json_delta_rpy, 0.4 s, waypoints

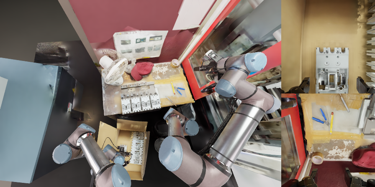R 381 -516 415, 48 0 -87, -1 100 -1, 54. L -147 125 -237, 0 0 -100, -25 -97 0, 88. Camera 76 -3 974, 31 -14 -94, -17 -98 8

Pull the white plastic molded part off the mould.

{"left": {"position": {"x": -40.6, "y": -25.0, "z": 132.2}}}
